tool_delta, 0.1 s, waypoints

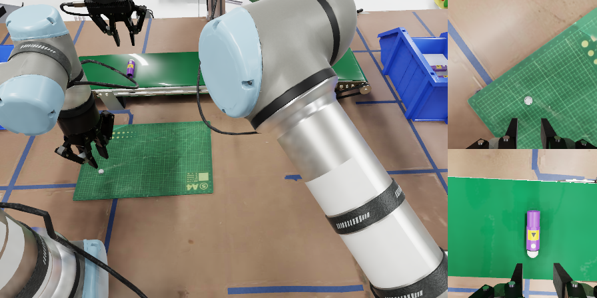R -256 483 775, -2 100 7, -99 -2 -11, 33. L -275 567 454, 0 100 0, 53 0 85, 26. Camera 631, 0 76 65, 100 1 0

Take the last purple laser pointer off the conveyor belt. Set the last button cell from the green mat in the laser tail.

R514499522500500500499 L507501519500498500499
